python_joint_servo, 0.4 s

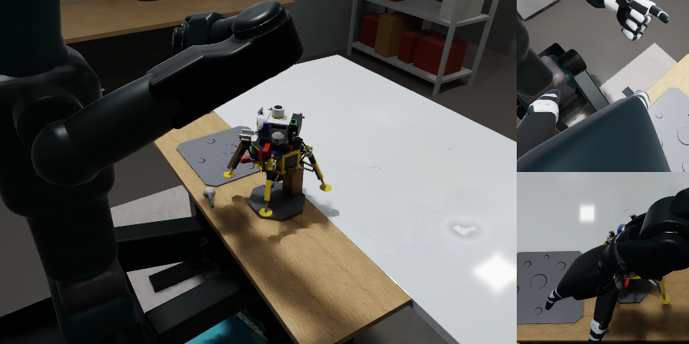R joints -112 -31 86 -26 39 26 21, 249 95 291, -46 41 -79, 67 74 0, 86, tips -22 21 212, -16 123 208, -28 67 143, -46 80 131, -69 90 130. L joints 44 8 20 -35 -52 -6 -20, 183 285 260, 67 -36 65, 73 47 -49, 67, tips 2 47 219, -3 132 213, 16 74 153, 34 84 140, 58 94 142. Camera -34 -789 747, 42 69 -58, 85 -52 -1
right.servo_j([-1.959, -0.540, 1.503, -0.448, 0.686, 0.446, 0.375])
right.gripper.move(0.086)
right.move_thumb(-0.022, 0.021, 0.212)
right.move_index(-0.016, 0.123, 0.208)
right.move_middle(-0.028, 0.067, 0.143)
right.move_ring(-0.046, 0.080, 0.131)
right.move_little(-0.069, 0.090, 0.130)
left.servo_j([0.774, 0.143, 0.342, -0.614, -0.901, -0.097, -0.341])
left.gripper.move(0.067)
left.move_thumb(0.002, 0.047, 0.219)
left.move_index(-0.003, 0.132, 0.213)
left.move_middle(0.016, 0.074, 0.153)
left.move_ring(0.034, 0.084, 0.140)
left.move_little(0.058, 0.094, 0.142)

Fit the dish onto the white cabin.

right.servo_j([-2.004, -0.444, 1.694, -0.538, 1.081, 0.453, -0.096])
right.gripper.move(0.092)
right.move_index(-0.016, 0.123, 0.209)
left.gripper.move(0.073)
left.move_thumb(0.002, 0.048, 0.219)
